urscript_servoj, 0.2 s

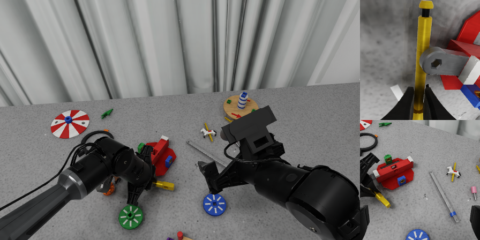R joints 38 62 -70 -14 54 15, 272 -148 233, 70 31 -64, 40 -91 1, 100. L joints -40 106 -89 -5 57 -109, 335 13 38, 19 -28 -94, 91 -31 28, 8. Camera 2 -30 654, 66 -7 -75, -10 -99 0
servoj([0.6683, 1.0798, -1.2289, -0.2433, 0.9426, 0.2666]) # right
rq_move(0) # right
servoj([-0.6898, 1.8528, -1.5573, -0.0827, 0.9864, -1.9046]) # left
rq_move(234) # left

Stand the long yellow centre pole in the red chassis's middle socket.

servoj([0.6808, 1.1802, -1.1950, -0.0903, 0.7934, 0.0857]) # right
servoj([-0.6740, 1.8039, -1.5825, 0.0035, 0.9323, -1.8167]) # left
rq_move(255) # left
